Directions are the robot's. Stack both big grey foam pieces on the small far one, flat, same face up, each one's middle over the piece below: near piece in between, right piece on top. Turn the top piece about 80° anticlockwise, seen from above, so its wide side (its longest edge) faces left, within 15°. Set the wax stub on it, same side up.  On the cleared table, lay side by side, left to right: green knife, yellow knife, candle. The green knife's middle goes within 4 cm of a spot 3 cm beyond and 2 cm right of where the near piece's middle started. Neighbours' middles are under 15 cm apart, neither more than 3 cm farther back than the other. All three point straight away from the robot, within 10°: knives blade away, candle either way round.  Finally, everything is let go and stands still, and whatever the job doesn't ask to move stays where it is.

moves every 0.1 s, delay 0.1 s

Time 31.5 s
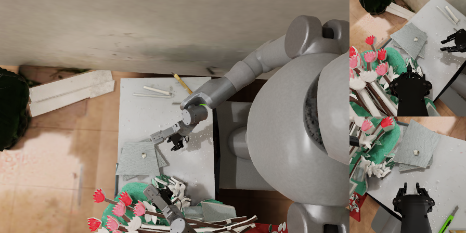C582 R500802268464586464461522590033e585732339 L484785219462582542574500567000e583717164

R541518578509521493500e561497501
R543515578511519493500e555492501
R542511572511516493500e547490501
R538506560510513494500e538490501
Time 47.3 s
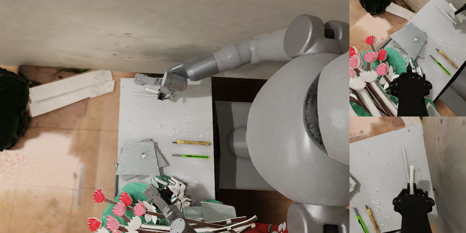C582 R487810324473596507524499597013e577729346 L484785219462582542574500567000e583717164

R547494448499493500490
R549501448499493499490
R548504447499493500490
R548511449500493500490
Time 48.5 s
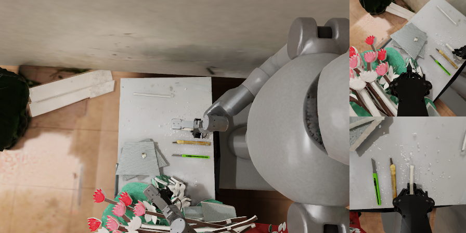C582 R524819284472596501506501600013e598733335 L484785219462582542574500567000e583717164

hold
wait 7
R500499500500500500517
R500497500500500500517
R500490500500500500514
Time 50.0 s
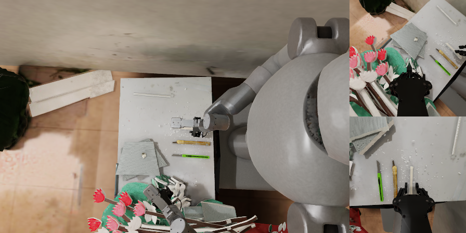C582 R522808285467595501504500600028e602732338 L484785219462582542574500567000e583717164

R510457507499493512511
R511465507499494510508e527490521
R509475505500495507500e523492512
R508489501500498502500
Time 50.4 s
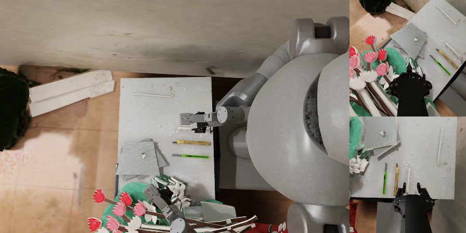C582 R524794287454589498496500600039e608730345 L484785219462582542574500567000e583717164

R504497500
R503500499
R502500499
R502500499
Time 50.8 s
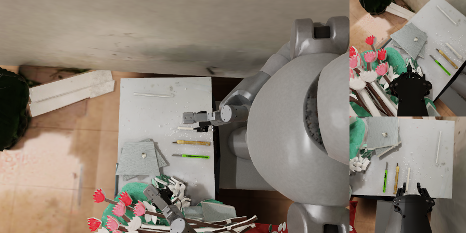C582 R525793288453588498495500600040e611729346 L484785219462582542574500567000e583717164

R502500499
R502500499
R502500499
hold
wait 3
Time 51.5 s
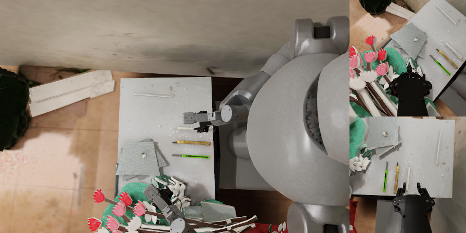C582 R525793288453588498495500600040e611729346 L484785219462582542574500567000e583717164

hold
hold
hold
hold
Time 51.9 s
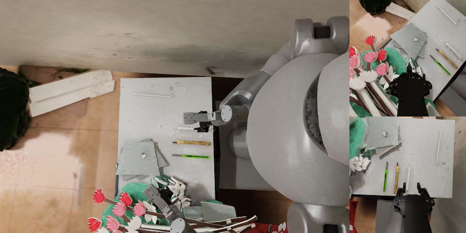C582 R525793288453588498495500600040e611729346 L484785219462582542574500567000e583717164

hold
hold
hold
hold
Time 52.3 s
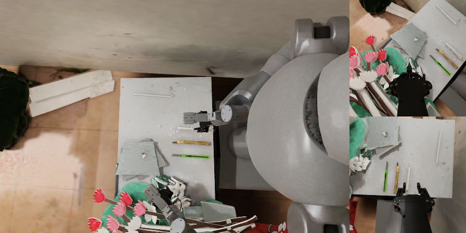C582 R525793288453588498495500600040e611729346 L484785219462582542574500567000e583717164

done
